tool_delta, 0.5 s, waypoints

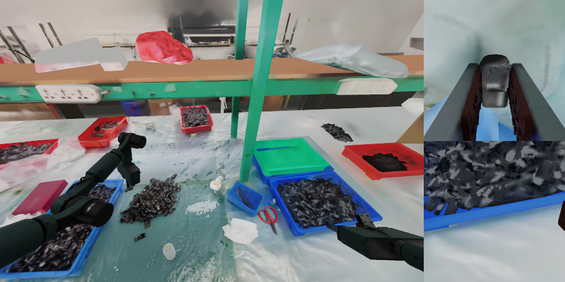R 427 508 203, 2 76 65, 100 0 -3, 86. L -428 631 447, -16 97 -20, 77 0 -63, 13. Base. Camera 645, -1 61 80, 100 1 0

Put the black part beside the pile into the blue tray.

R500500500 L502499467500500500495 B500500500
